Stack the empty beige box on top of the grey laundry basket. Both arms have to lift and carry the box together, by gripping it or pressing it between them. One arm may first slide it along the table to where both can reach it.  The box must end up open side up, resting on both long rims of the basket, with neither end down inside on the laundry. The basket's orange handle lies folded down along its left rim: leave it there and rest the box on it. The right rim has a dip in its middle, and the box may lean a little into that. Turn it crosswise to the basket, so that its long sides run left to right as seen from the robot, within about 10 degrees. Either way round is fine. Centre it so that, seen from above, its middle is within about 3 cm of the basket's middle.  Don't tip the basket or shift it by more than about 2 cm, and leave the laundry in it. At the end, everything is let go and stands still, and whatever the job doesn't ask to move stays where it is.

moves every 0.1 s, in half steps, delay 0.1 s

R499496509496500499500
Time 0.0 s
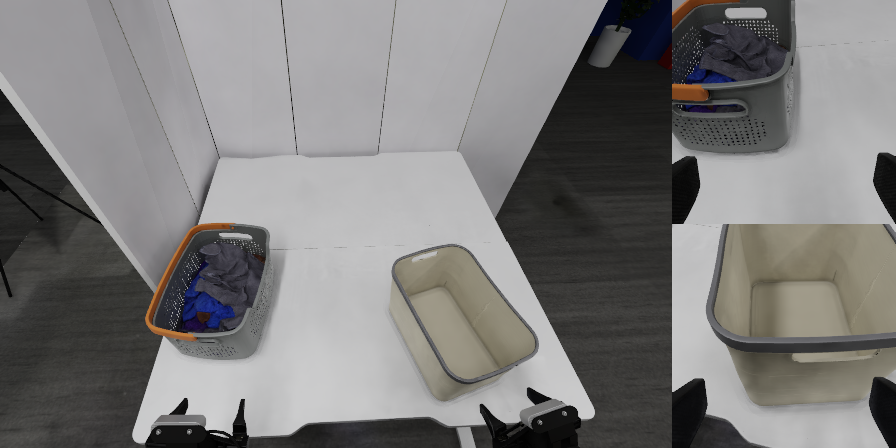C547 R584684301480553583597497526099 L441676298499545589600505498100

R498490521491500499500
R495484547484500499485
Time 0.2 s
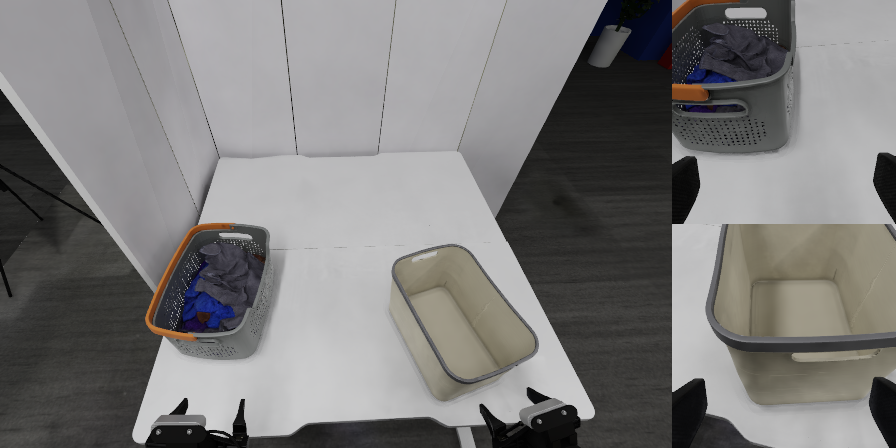C547 R584684301480553582597497526099 L441676298499545589600505498100

R493472570479500498485
R494468573484500499493
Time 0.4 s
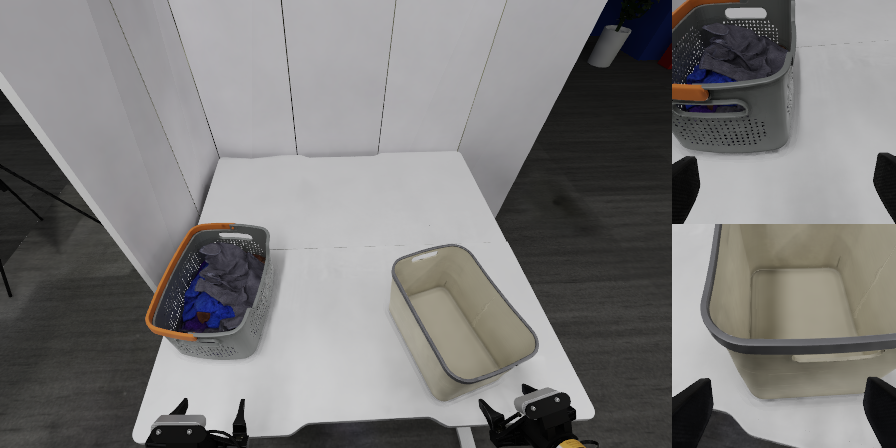C547 R583685304480561577596498526089 L441676298499545589600505498100

R492474579484502499490
R493484585482504498490
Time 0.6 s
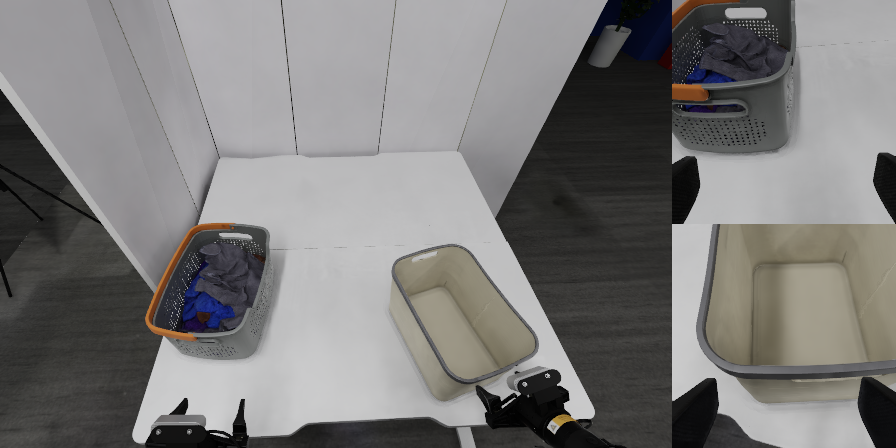C547 R582683310480566572596500527083 L441676298499545589600505498100

R495488579485504497495
R482494577488502499491
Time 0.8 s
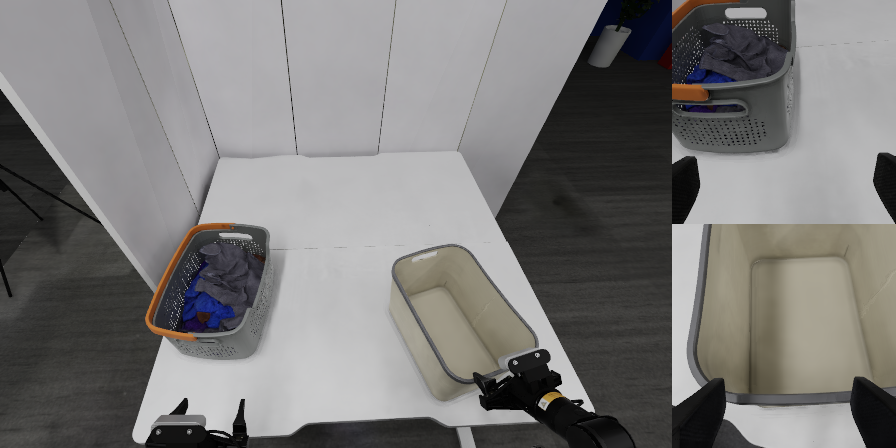C547 R582683316481571568596500526076 L441676298499545589600505498100

R467500577488500499492
R464500567491502499500
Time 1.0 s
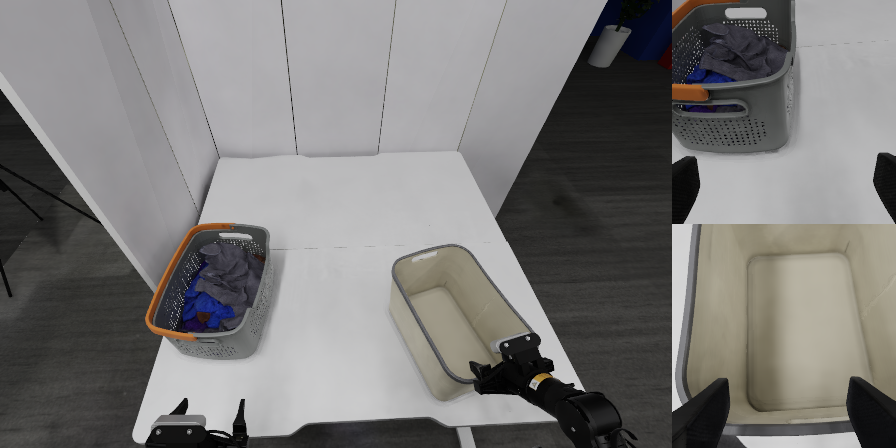C547 R580684321481575564596501527069 L441676298499545589600505498100

R454494558498502499495
R438490552506500499495
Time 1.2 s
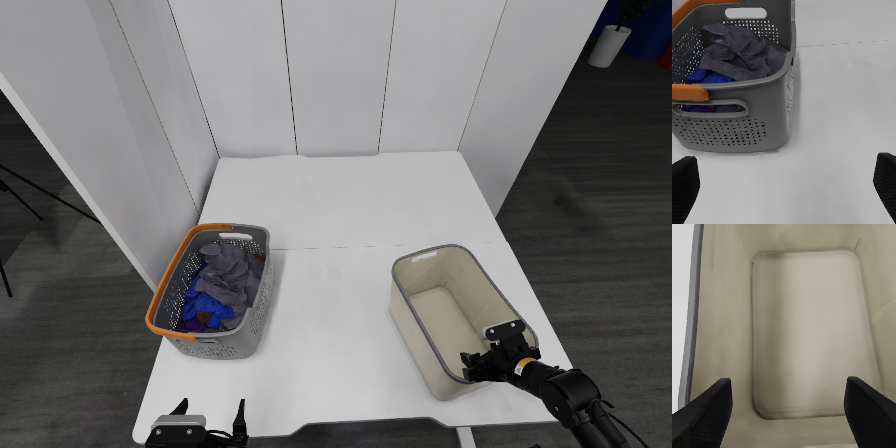C547 R577685325482578560596502527067 L441676298499545589600505498100

R438486545509500501500
R437484540511500502495
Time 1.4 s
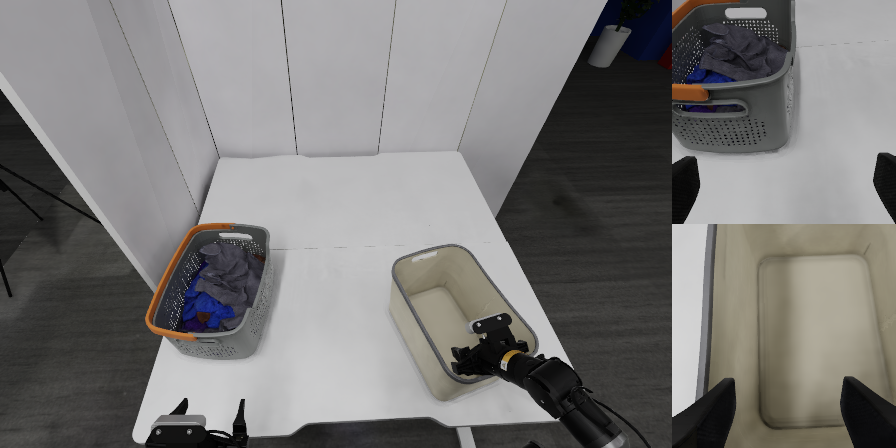C547 R573686328482578560596501528063 L441676298499545589600505498100

R440484532512498503495
R443484527511498505500
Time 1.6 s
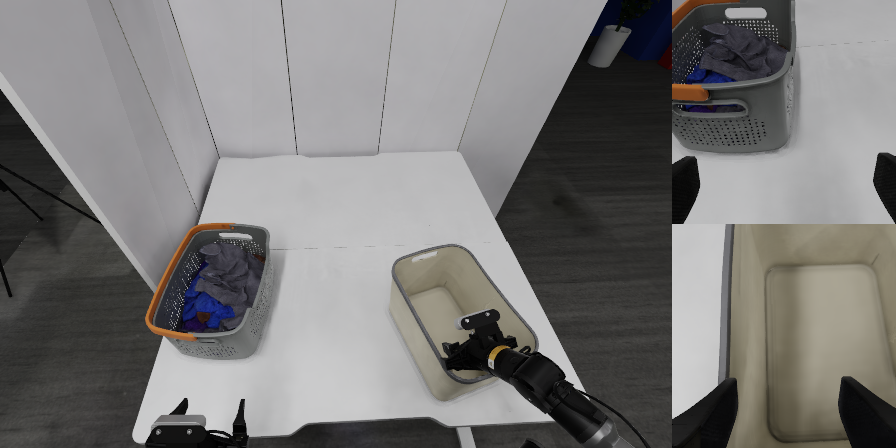C547 R567686331482577561596500528060 L441676298499545589600505498100

R450486524509498504500
R464486521508498503500
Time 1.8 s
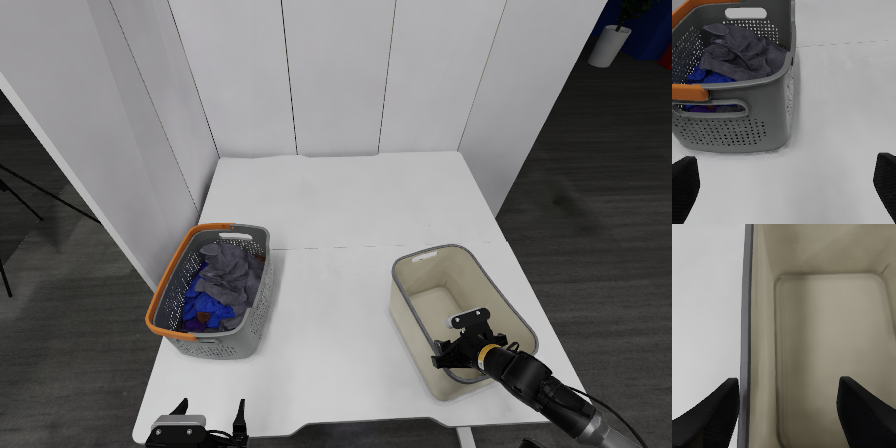C547 R563686332481576562596500529059 L441676298499545589600505498100

R470488519506498502500
R473490515506498502500
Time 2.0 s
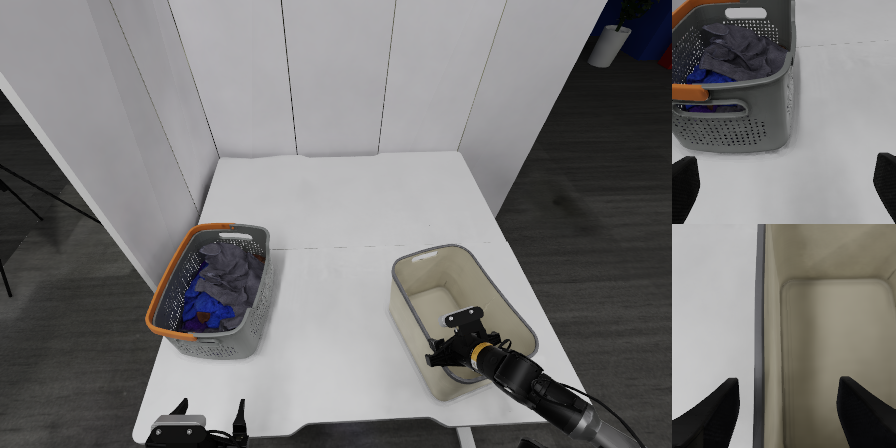C547 R560686333481575563596500530059 L441676298499545589600505498100

R473492515
R475492515503498502500
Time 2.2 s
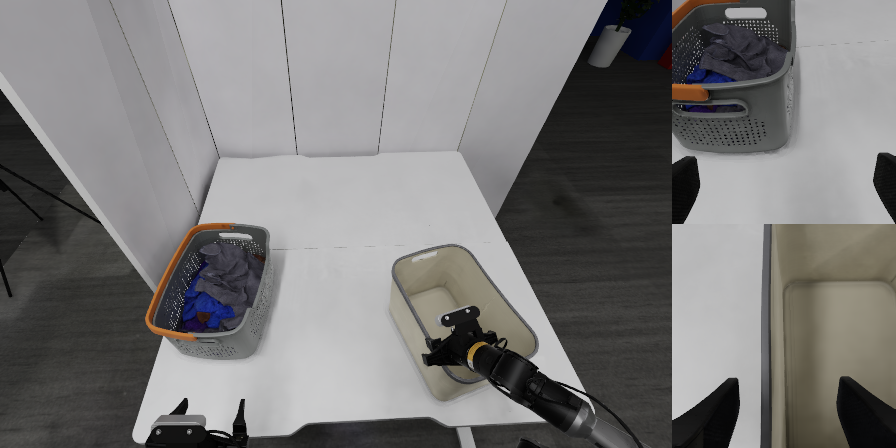C547 R559686334481575563595500530059 L441676298499545589600505498100

R477492516
R475492515504496501500
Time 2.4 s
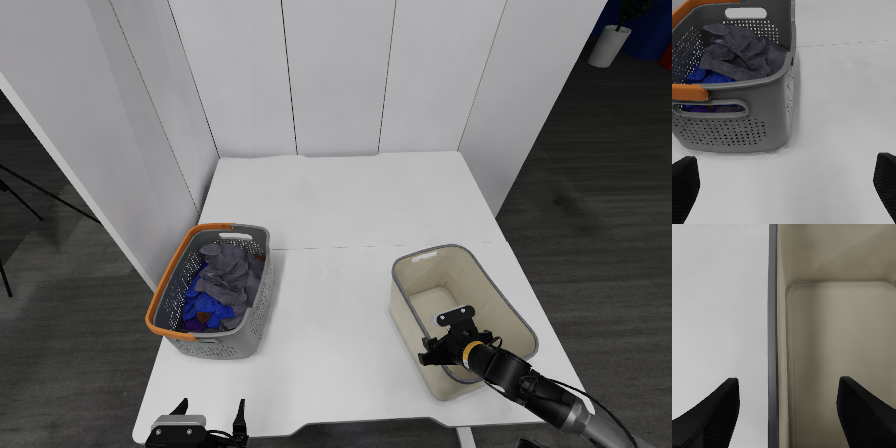C547 R557687334481576562595499530059 L441676298499545589600505498100

R477492513
R482490512
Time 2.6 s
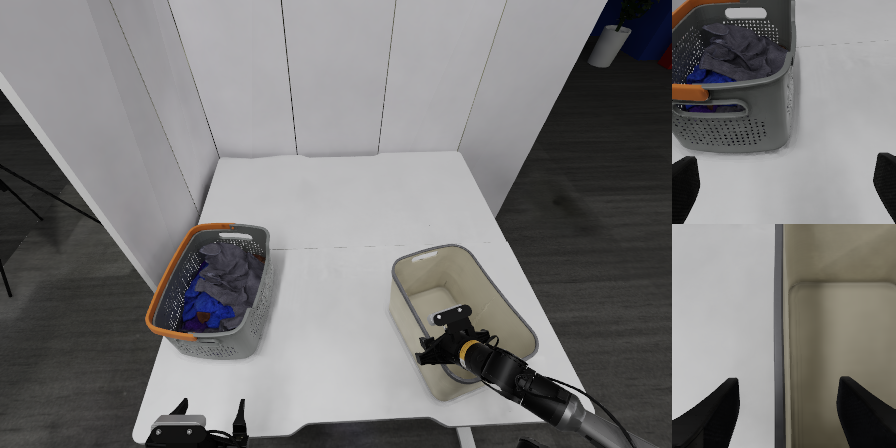C547 R556687335481576562595499531059 L441676298499545589600505498100

R488488511
R490488510
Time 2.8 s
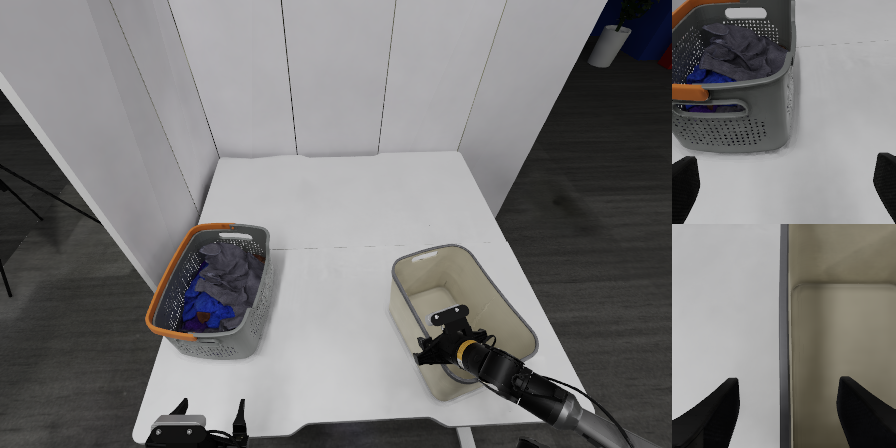C547 R555688335480576562595499532059 L441676298499545589600505498100

R492488512
R493488510
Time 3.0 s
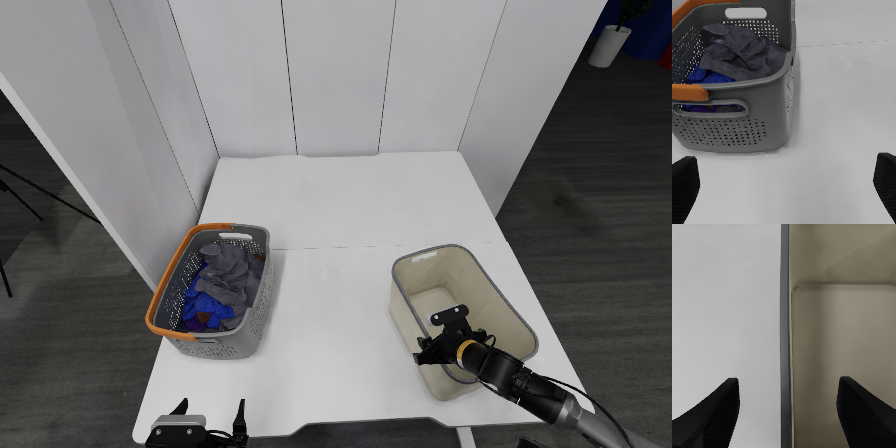C547 R555687335480576562595499532059 L441676298499545589600505498100

R494490508
R497494505
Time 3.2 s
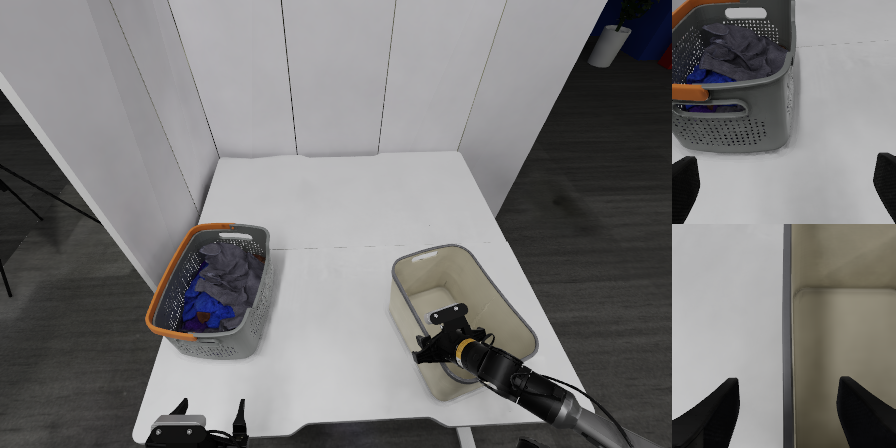C547 R554687336480575563595499532059 L441676298499545589600505498100

hold
hold
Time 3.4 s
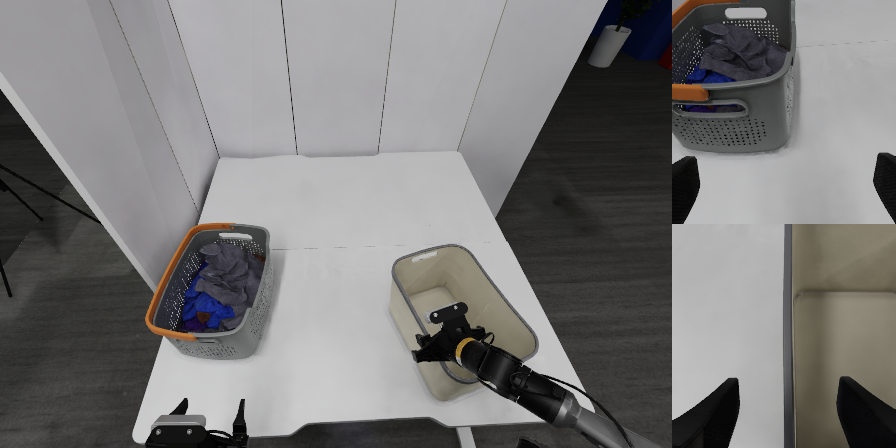C547 R554686336479574564595499532059 L441676298499545589600505498100

hold
hold
R498514506497500501489
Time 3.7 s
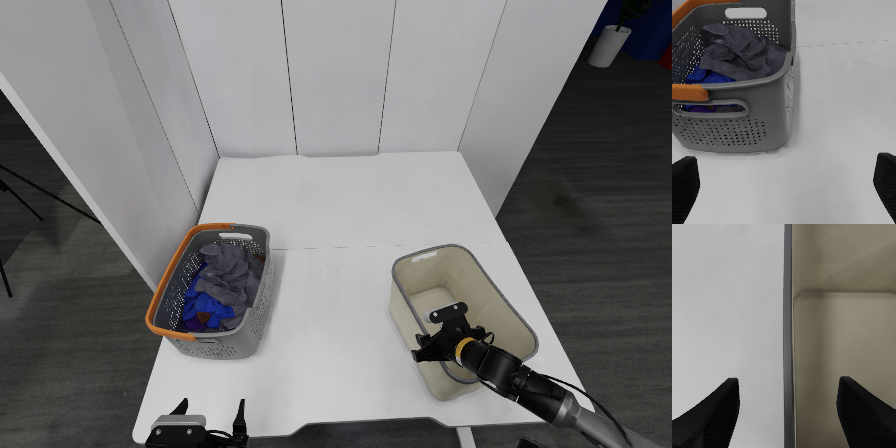C547 R554686336480574564595499532059 L441676298499545589600505498100

R498530511496500499489
R496548517496500499484
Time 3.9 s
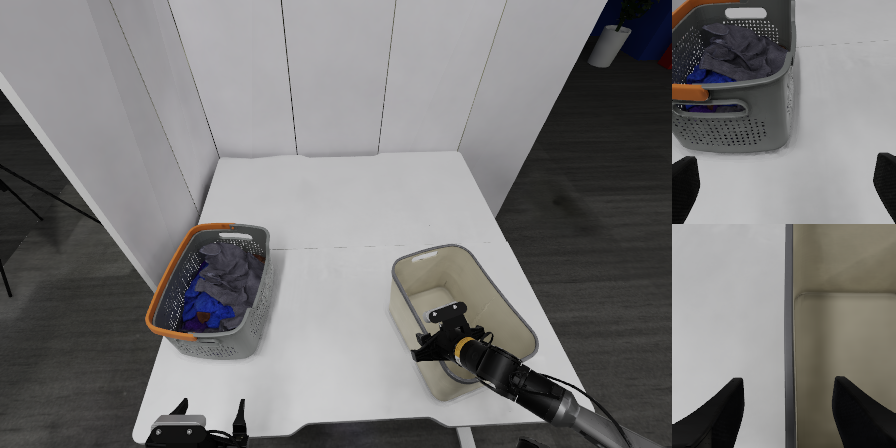C547 R553686337479574564595499532051 L441676298499545589600505498100

R495564518494500498489
R498566518492500497488
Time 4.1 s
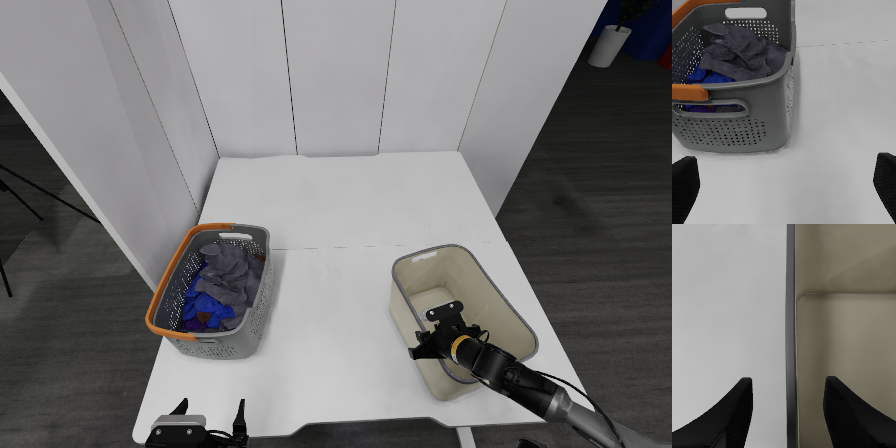C547 R552690339479575563595500532040 L441676298499545589600505498100

R499558516495500497492
R502538508497500498466
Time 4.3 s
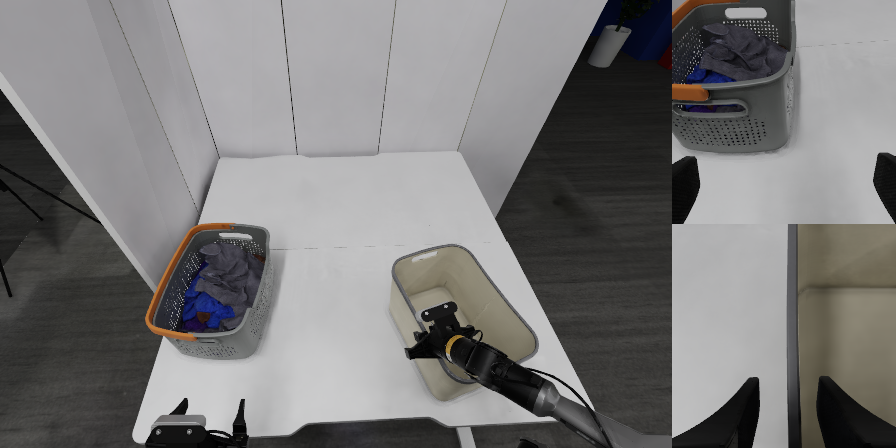C547 R552694340479576562595500532034 L441676298499545589600505498100

R504522501498500499470
R507512497498502499486
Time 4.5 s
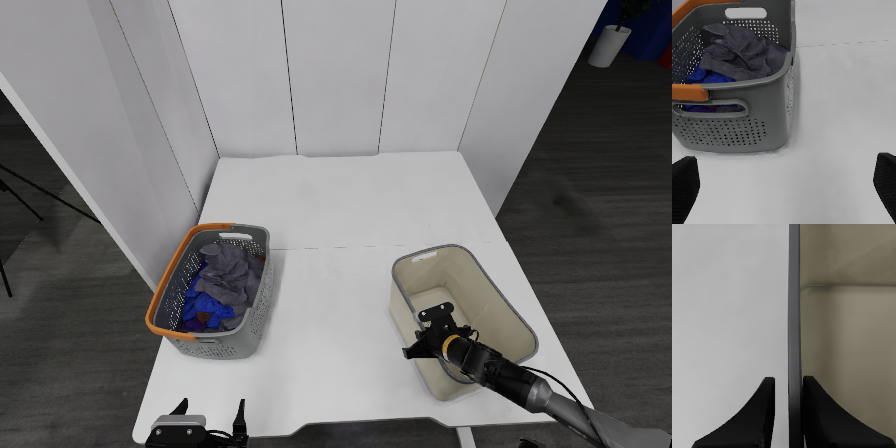C547 R552697341479576562595499532010 L441676298499545589600505498100

R505510496498502499495
R503510495497502501495
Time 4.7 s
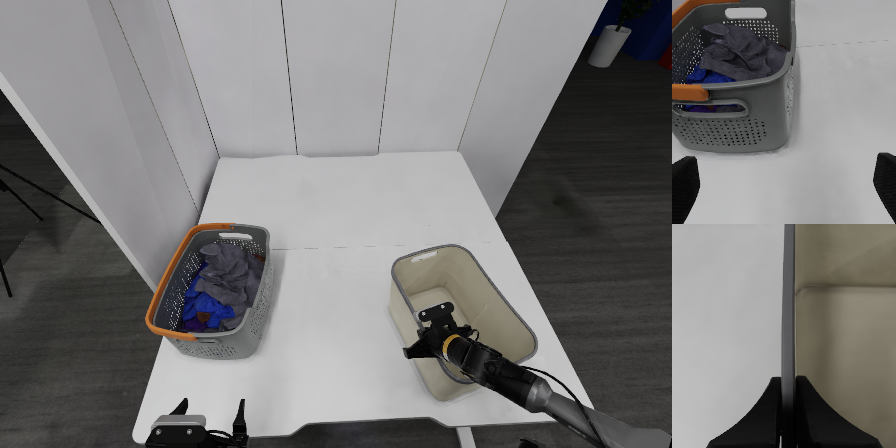C547 R552697342480576562595499533006 L441676298499545589600505498100

R504512493497502501495
R495510497497498501495 L500490507
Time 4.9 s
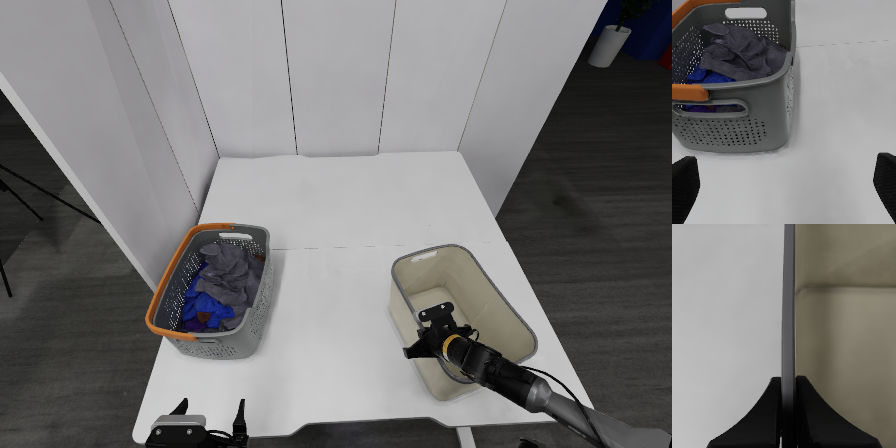C547 R552697342480576562595498533006 L441676298499545589600505498100

R488510499497496501495 L497478515498500499500
R482508502497492501495 L496458534496500499493
R472508505497488501495 L494440552498498499493
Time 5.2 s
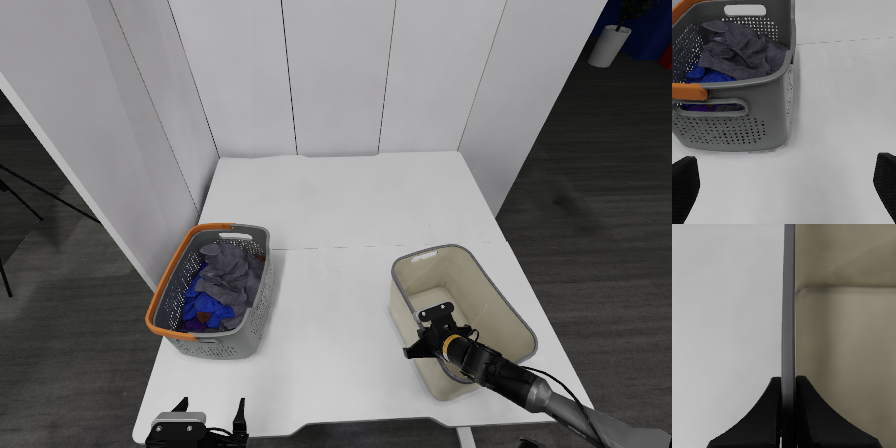C547 R552697342480576562595498533006 L441675299500547588600505498099

R468504508497486501495 L492430562500498500500
R462502510499484502495 L492432569501498498494
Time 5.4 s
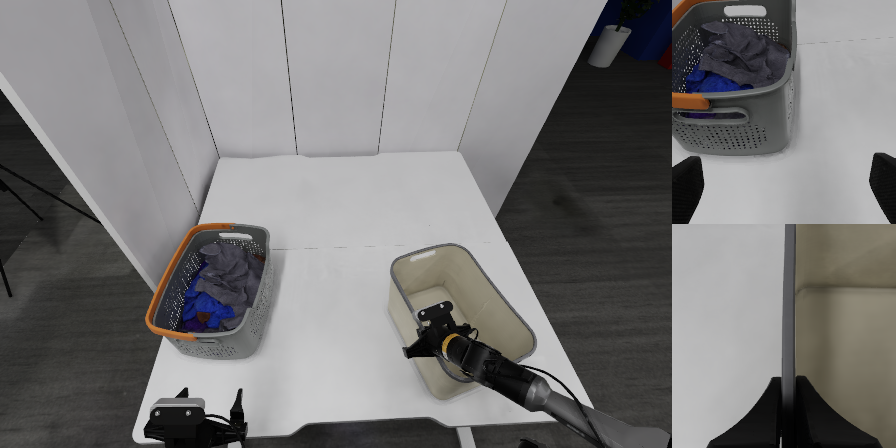C547 R551697343479576562594498534006 L441671303500549587600504498095

R458504508498484503495 L490436575501498498494
R457506507496484502495 L492440576501498498500
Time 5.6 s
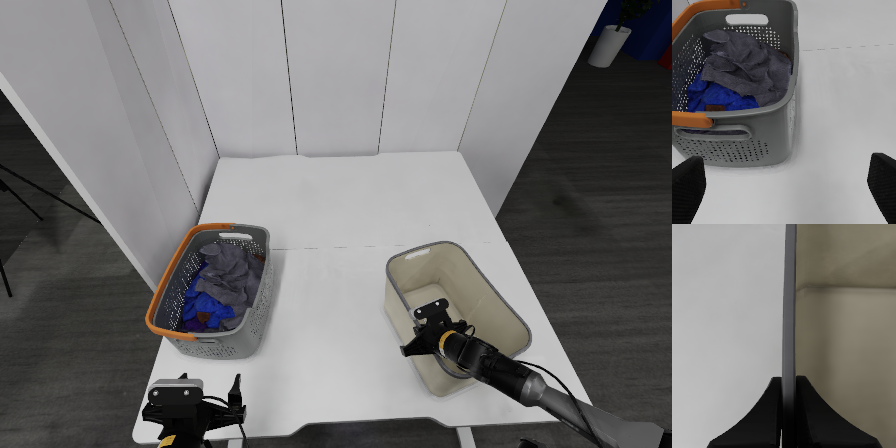C547 R549697344478576561593497538006 L440666308499551586600504498092

R457506507496484502495 L491446581501498498494
R454506507496484502496 L491452585501498498494
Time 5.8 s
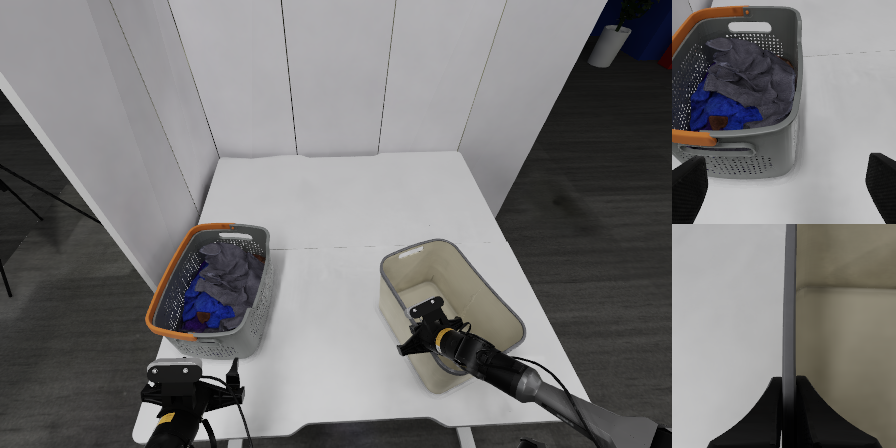C547 R547697345475576560591497542005 L439662314499552586600504499090

R455506506495484504496 L491458585499498497500
R454506507495484504496 L498464588499502497494
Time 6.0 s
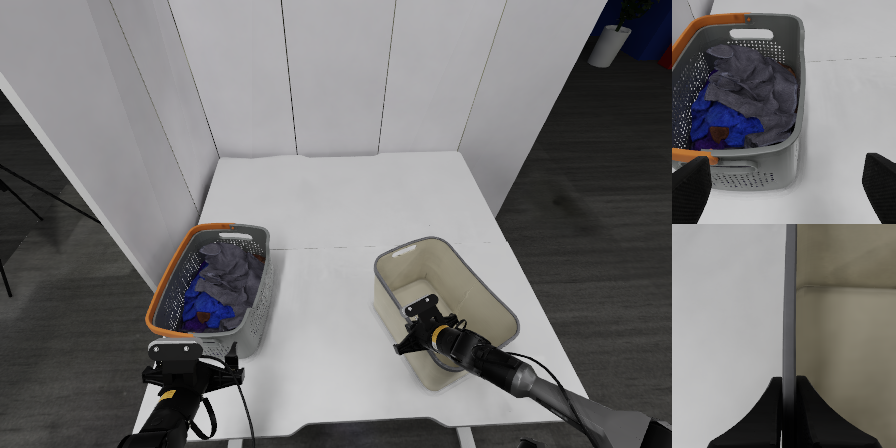C547 R545697346474576559590496544005 L439660319498553585600504499087

R456508509495484504496 L504468590499504497494
R457506507495486504496 L507472589502506497500
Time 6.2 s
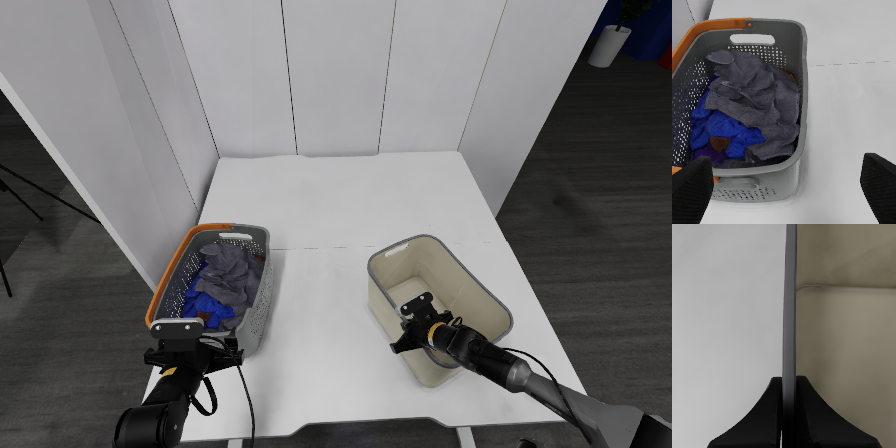C547 R541697347471576557587497549005 L438657328499555584600503499083

R459506506495486504495 L519478590503508495495
R459508506495486504496 L528482591502510494495
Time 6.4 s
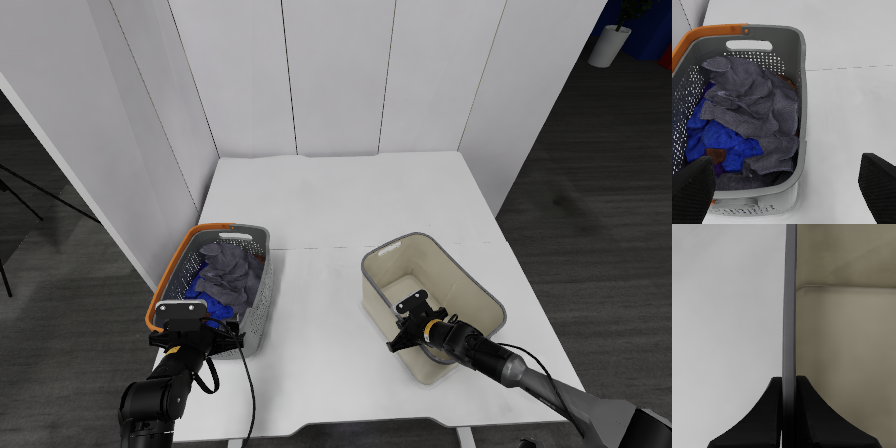C547 R539697348468576556585497553005 L438656334500556583600503498081

R461508508496486502495 L534484588502512494500
R461508508496488502495 L539488585503514492495
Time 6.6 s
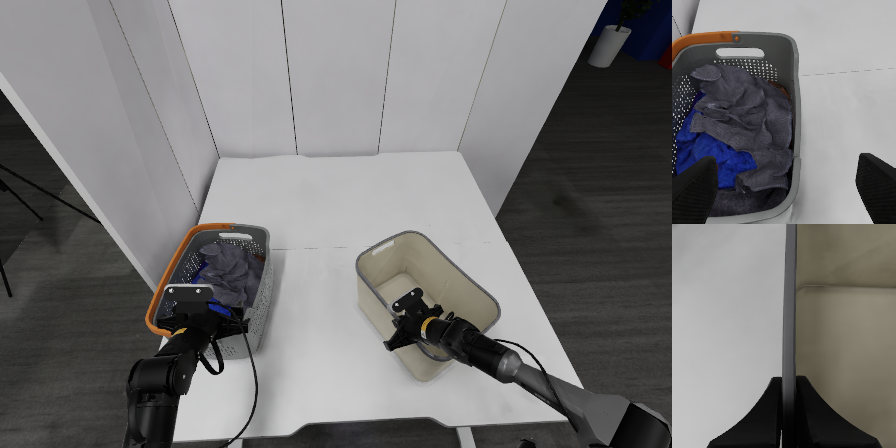C547 R536697349466576555583497556006 L440655341503557582600502495079

R461508508496488502495 L546492582503516492495
R462508506494488501495 L552496581503516492500
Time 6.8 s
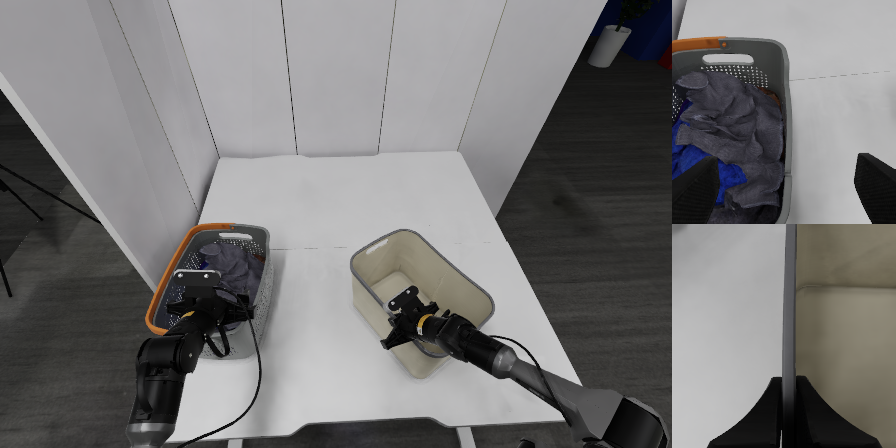C547 R534697350464576554581497559006 L443656348507558581600500491076

R461510508493486503495 L555498579503516492495
R461510508493486503496 L557502577503514492495
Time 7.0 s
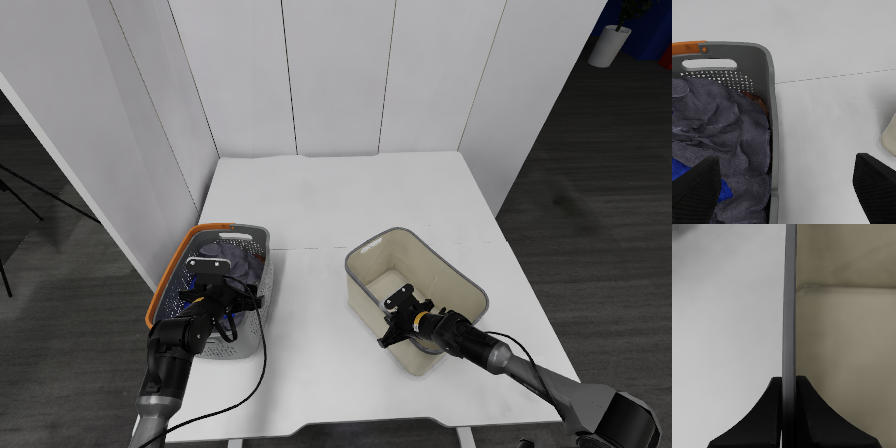C547 R532697351462576552579497562005 L447657354512559580599498487075

R461510508494486501495 L559504574501514491500
R461512508494486501495 L561508570501514491495
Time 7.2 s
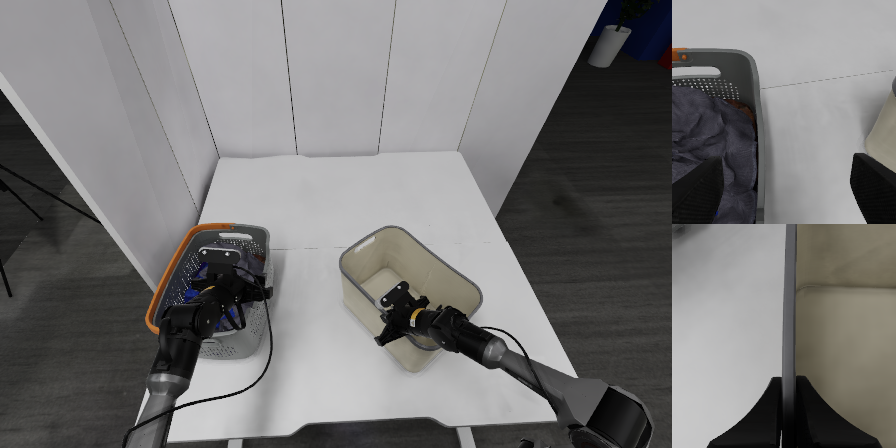C547 R529697353460576551576497565006 L451658360516559579598496483072

R463512509494486501495 L562510569503514492500
R464512507494486501495 L563512567503514492500
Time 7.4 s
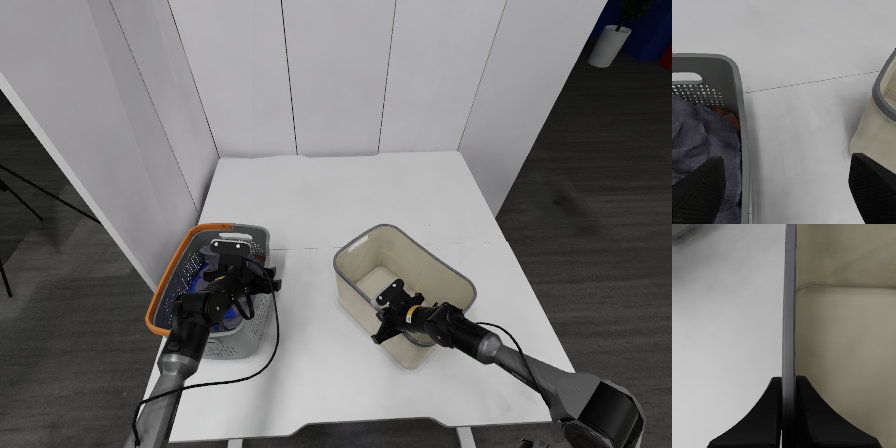C547 R527697354458576549574497568006 L456660366520560577598494479070

R465514505493486500495 L562516566503512492500
R465514505493486500495 L563518564503512492500
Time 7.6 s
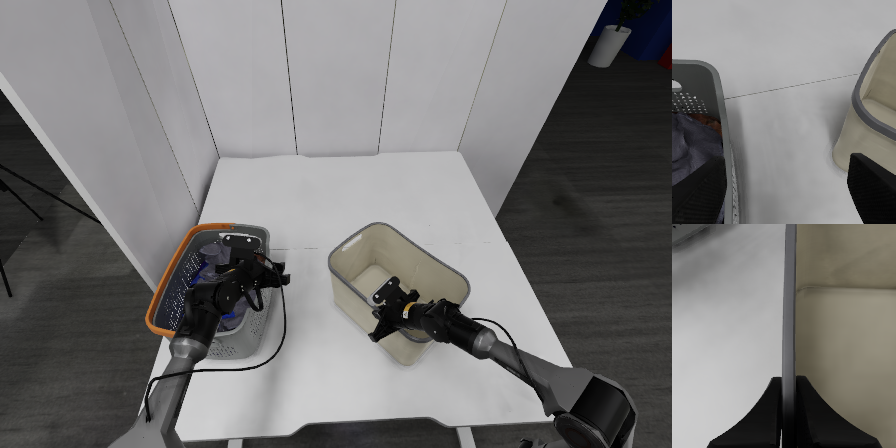C547 R524697355456576548571497570006 L461662371524561576597493475069

R468516505493486500495 L561520563502510494500
R470516501491486499495 L561526563502510494493
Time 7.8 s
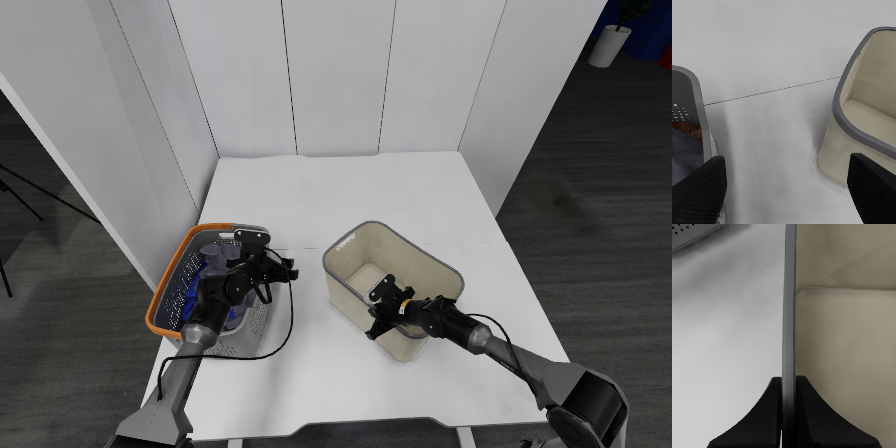C547 R522697357454575547568497573006 L466665375527561574596491472069

R473516501491488499495 L558530564502508494493
R474518499491488499495 L555532561502506494500
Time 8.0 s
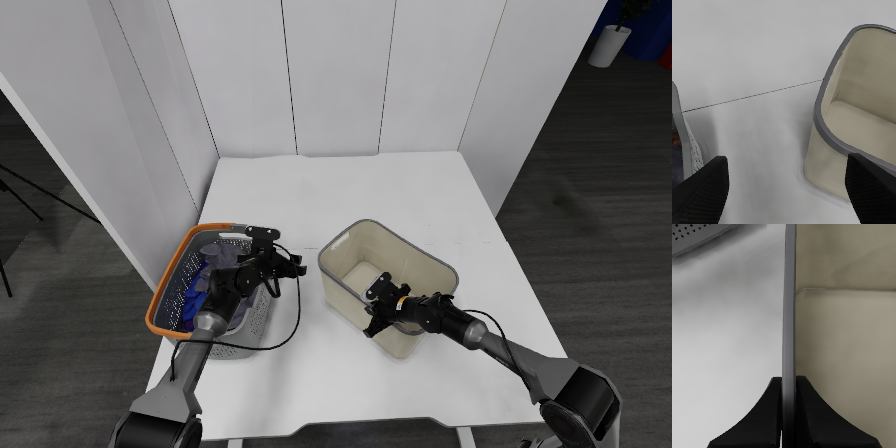C547 R520697358452575545566497575005 L470669380530562573595490470065

R476518496489490498496 L549534560502504494495
R480518494488490499496 L542532555501502496495
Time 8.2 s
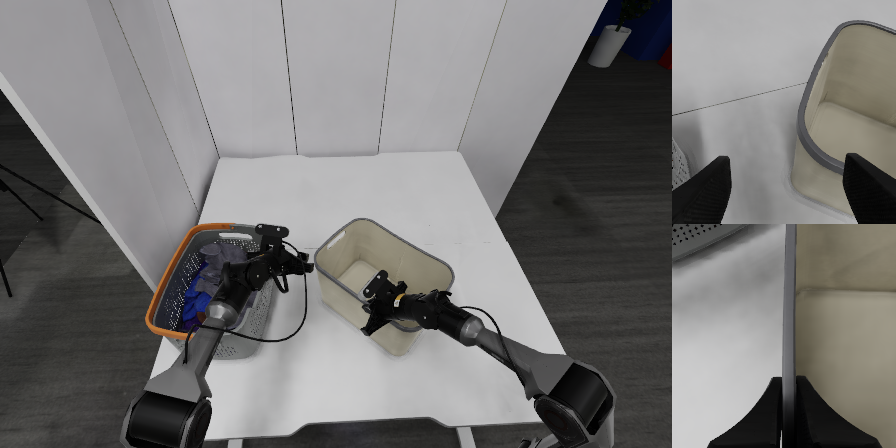C547 R518697359451575544564497577005 L475673385532562571594489468063

R484518492488492499496 L534528550
R486520488488494499496 L530522542
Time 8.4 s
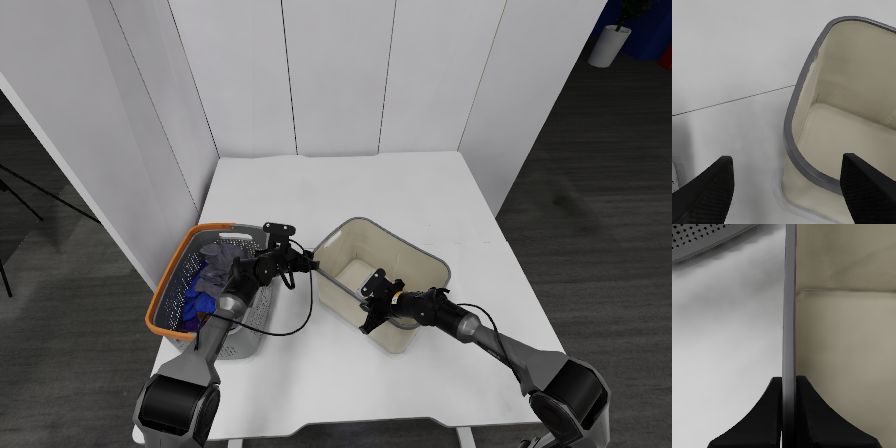C547 R517697360450575544562497578005 L478677389533563570594488467060

R488520485488496499496 L522512532505502496500
R491518484489496498496 L515508527503500495500
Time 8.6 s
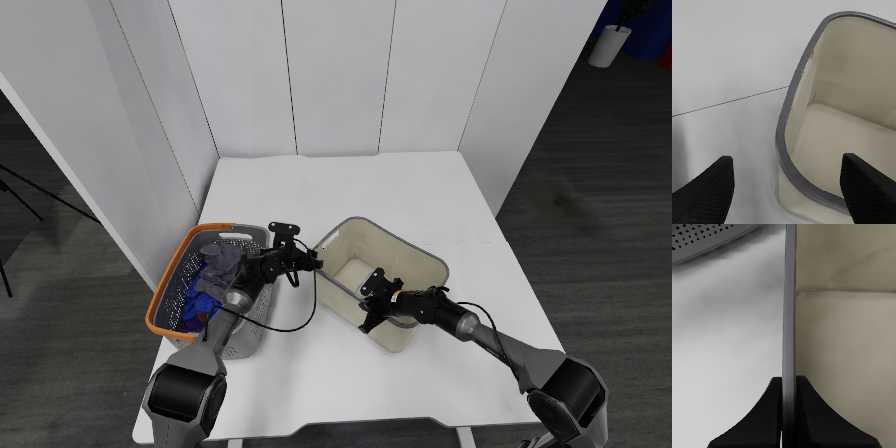C547 R516697361449574543562497579005 L479679391533563570594488467060

R491520484488498497496 L512506525
R491520484487498498496 L510504524
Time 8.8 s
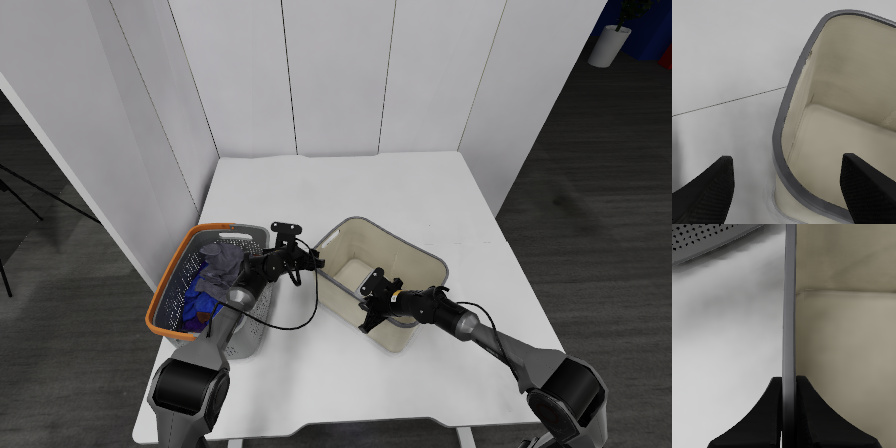C547 R516697361449574543561497579005 L480681393534564569593487467060

R492520483487498498496 L509504523
R495518482489498498496 L508502520
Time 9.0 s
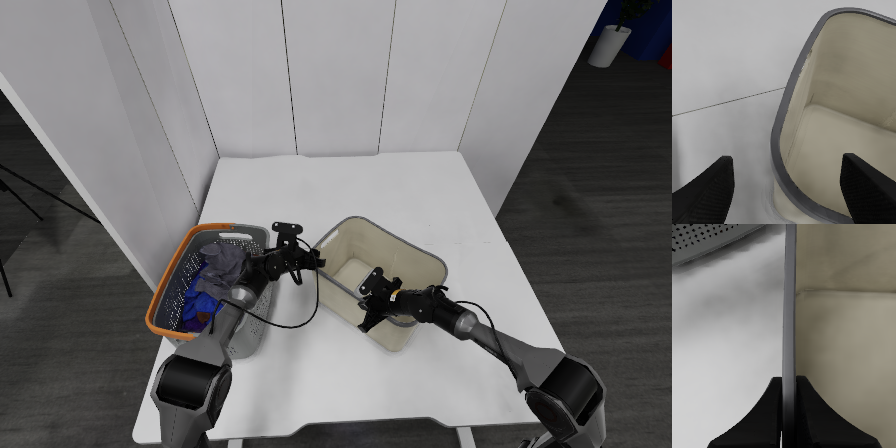C547 R516697361449574543561497579005 L481683394534564569593487467060

R497516483489498498496 L508500520504498498500
R497516483489498498496 L508500520
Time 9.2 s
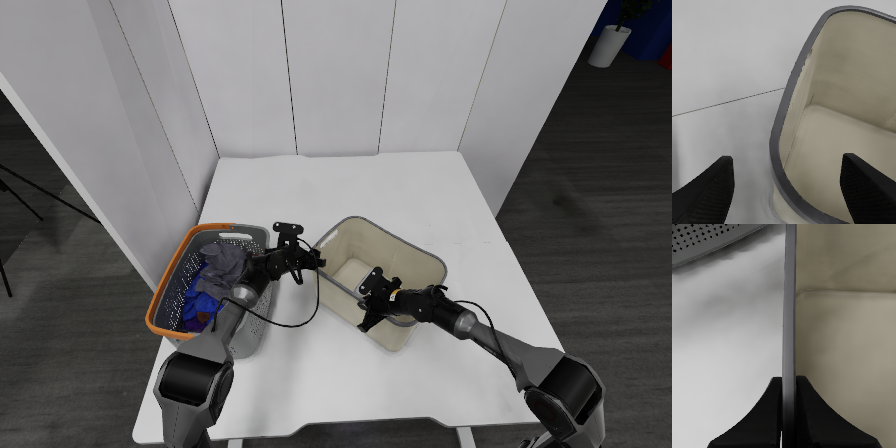C547 R515697361449574543561497579005 L481684395534564569593487467060

R498516484491500499496 L508498517
R500514486492500497495 L508496513
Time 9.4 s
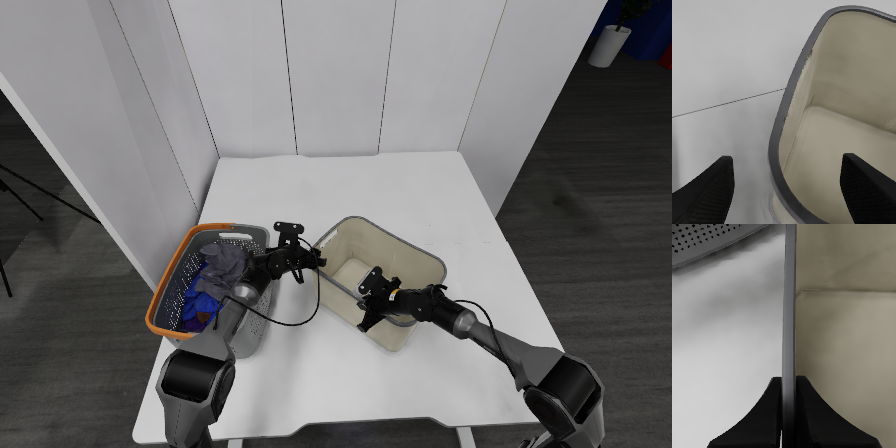C547 R515697361448575542561497579006 L481685396534564569593487467060

R500514486492500497495 L508492510
R500514486494500498495 L506490509
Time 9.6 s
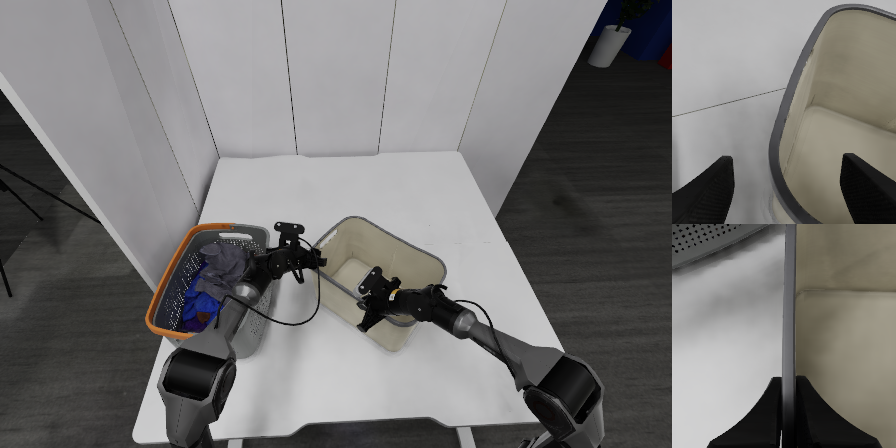C547 R515697361448575542561497579006 L481685397533564569594487467060

R502512487494500498495 L506490509
R502512489494500498495 L504490508
R502512489 L504490508
